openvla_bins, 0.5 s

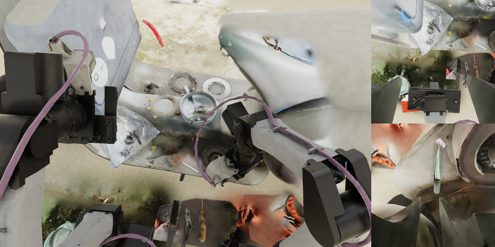R 186 121 825, 1 55 84, -59 -67 45, 25. L -189 3 550, 6 -21 98, 100 7 -5, 87. Camera 811, 0 -55 -84

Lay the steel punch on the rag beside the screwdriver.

128 128 128 128 127 129 73 128 128 128 128 128 128 255
